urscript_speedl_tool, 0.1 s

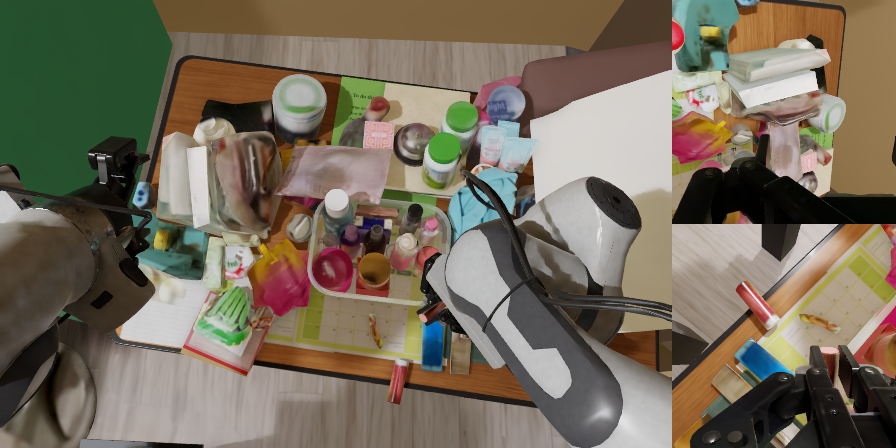R 137 866 127, -42 88 -20, -59 -10 80, 16. L -231 662 241, 7 82 56, 9 -57 82, 87. Camera 1034, 0 96 29, 100 0 0

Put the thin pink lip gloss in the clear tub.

speedl(in_tool([0.017, 0.076, -0.016, -0.28, 0.43, 0.44]), a=5) # right
rq_move(254) # right
speedl(in_tool([0.000, 0.000, 0.000, 0.00, 0.00, 0.00]), a=5) # left
rq_move(0) # left
